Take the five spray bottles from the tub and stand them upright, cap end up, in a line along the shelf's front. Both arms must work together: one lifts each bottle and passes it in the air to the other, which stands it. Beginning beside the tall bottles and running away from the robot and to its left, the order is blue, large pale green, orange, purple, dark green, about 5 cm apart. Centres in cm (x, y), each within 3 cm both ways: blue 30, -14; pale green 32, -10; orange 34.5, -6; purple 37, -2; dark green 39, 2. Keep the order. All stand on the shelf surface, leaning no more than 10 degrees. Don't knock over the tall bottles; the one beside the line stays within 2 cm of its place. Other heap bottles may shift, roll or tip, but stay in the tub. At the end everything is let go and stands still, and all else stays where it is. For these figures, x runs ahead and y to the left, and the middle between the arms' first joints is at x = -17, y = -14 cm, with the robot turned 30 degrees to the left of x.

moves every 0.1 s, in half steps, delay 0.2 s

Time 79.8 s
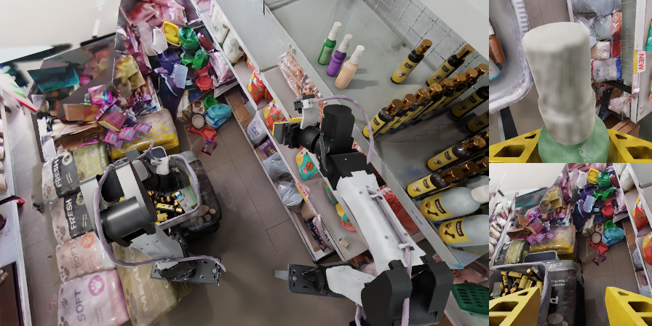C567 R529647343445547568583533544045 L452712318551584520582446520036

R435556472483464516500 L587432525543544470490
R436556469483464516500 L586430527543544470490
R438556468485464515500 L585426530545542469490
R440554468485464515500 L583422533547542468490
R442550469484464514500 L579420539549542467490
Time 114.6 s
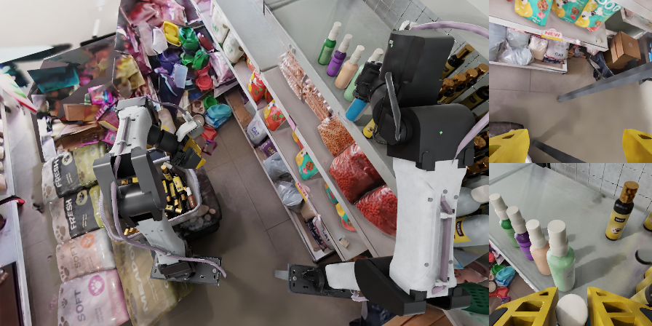C567 R572594340534548581592500462019 L470673328575565491534450421062

hold
R497502503
R497502503
R497502503
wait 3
R510502513
R521504523
R526506530
R523508532
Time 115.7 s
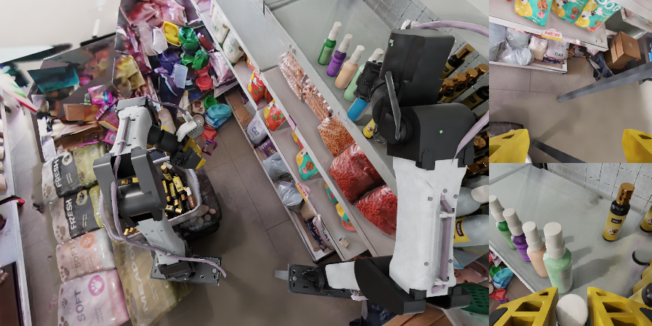C567 R574594340535548580592499460019 L470673328575565491534450421062

R515506528501494502490
R506502519501492502490
R503502516501492502490
R503504516503494501490
R505506517503494501490
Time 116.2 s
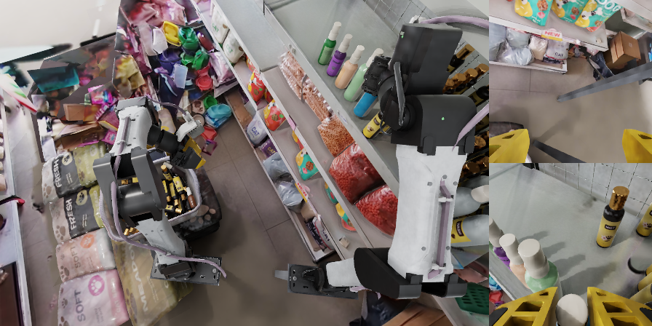C567 R579596344537549579591499459019 L470673328575565491534450421062

R505514515
R503526512495494502490
R498530510495494502490
R497528508496496502490
R495520504
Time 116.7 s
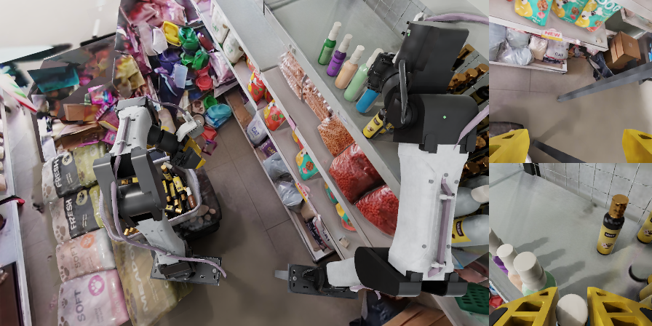C567 R580596346536547581591500459019 L470673328575565491534449421062

R497506497
R496504495
R496504495
R496504495
R496504495
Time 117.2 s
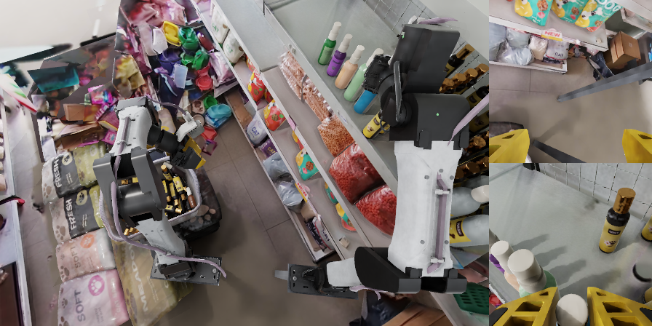C567 R581598348536547580591500459019 L470673328575565491534449421062

R497504497
R498502496
hold
hold
hold
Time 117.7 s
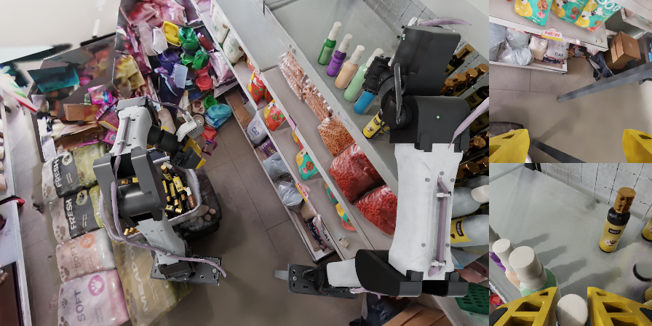C567 R580598347535547581592500460019 L470673328575565491534449421062

hold
R500502500498500501524
R500502500498500501524
R500500500500500500518
hold
hold
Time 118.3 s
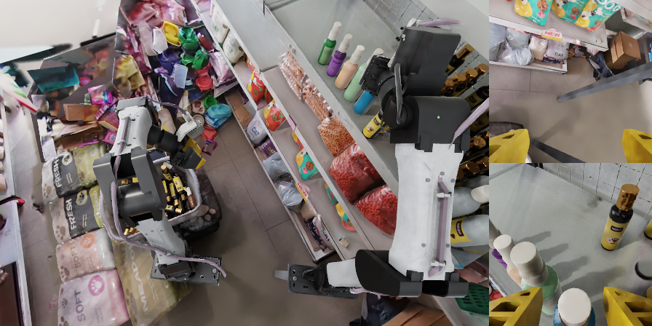C567 R580599347534548581592500461042 L470673328575565491534449421062

hold
R498484495504500498500
R494470487505500498500
R481462462511500495500
R472456442515502494500
R475466448513502494500
R480474454511504495500
R482492464507506495500
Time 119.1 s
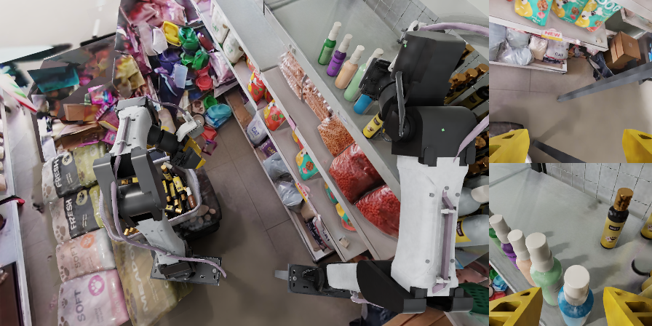C567 R577594341533544583593500463042 L470673328575565491534449421062

R480502470505504496500
R485498472507506497500
R491496475505506498500
R493496479505506498500
R494498485504506498500
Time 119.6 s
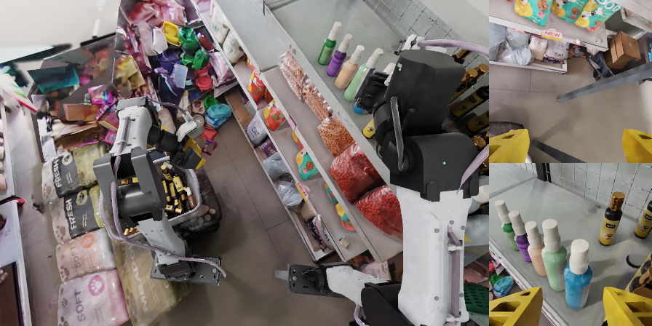C567 R573592333534539585593499463042 L470673328575565491534449421062

R492500486504506498500
R492498486504504500500
R492498486504504500500
R493496490506504499500
R496498495504504500500
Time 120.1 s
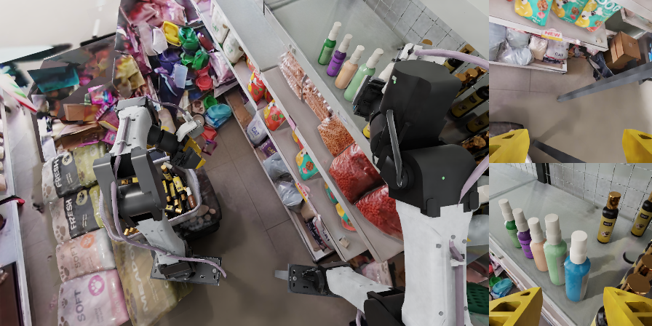C567 R571591330535537586593499463042 L470673328575565491534449421062

hold
R498504501
R498504501
R496504502
hold
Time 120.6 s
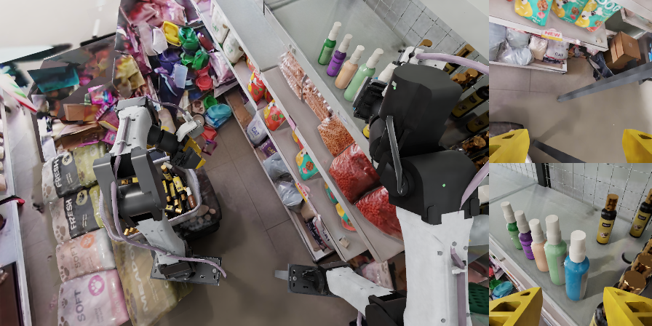C567 R570590329536535586593499462042 L470673328575565491534449421062

hold
hold
hold
hold
hold
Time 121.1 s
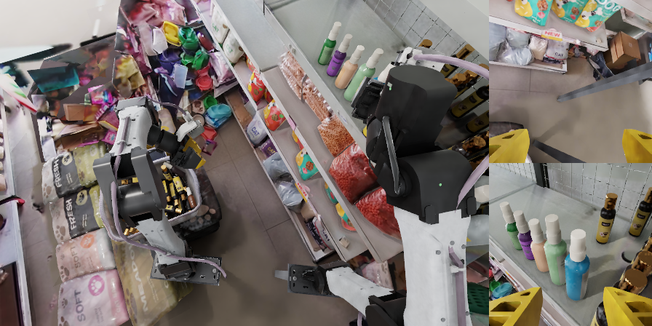C567 R570591329537535586592500461042 L470673328575565491534449421062

hold
hold
hold
hold
hold
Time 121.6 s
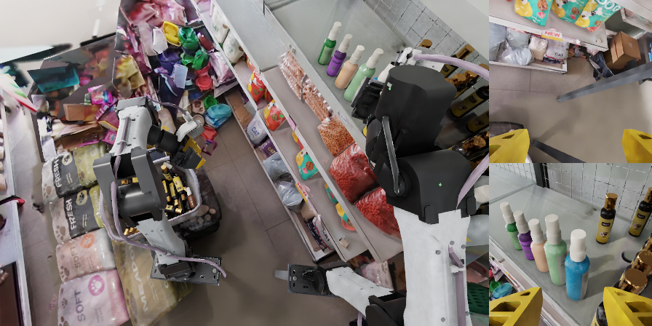C567 R570591329537535586592500461042 L470673328575565491534449421062

hold
hold
hold
hold
hold
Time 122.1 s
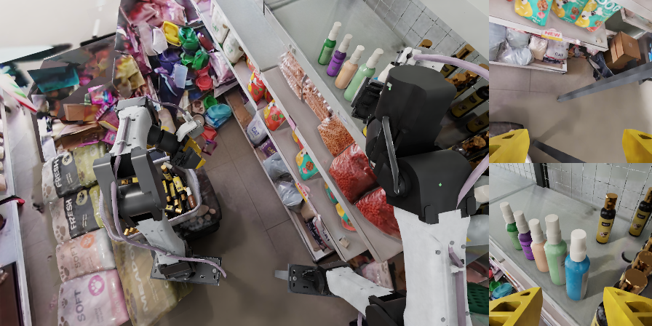C567 R570591329537535586592500461042 L470673328575565491534449421062

done
